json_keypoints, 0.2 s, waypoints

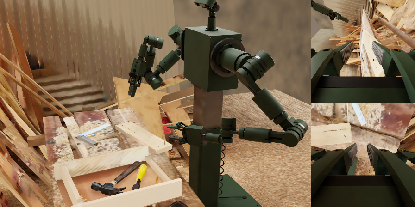R 350 -335 174, 31 7 -95, 21 -98 0, 27. L 259 84 83, 47 -86 -17, -14 12 -98, 49. Camera 941 1742 896, -32 -88 -34, -94 34 0
{"right": {"points": [313.6, -342.7, 287.7, 345.4, -311.6, 173.8, 355.1, -357.8, 173.7]}, "left": {"points": [202.6, 187.2, 103.6, 254.7, 87.9, 49.0, 264.0, 79.3, 116.5]}}

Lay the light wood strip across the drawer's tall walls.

{"right": {"points": [313.7, -342.5, 287.8, 345.5, -311.2, 173.9, 355.4, -357.8, 173.8]}, "left": {"points": [194.5, 190.2, 99.9, 246.4, 90.9, 44.7, 255.9, 82.2, 113.1]}}
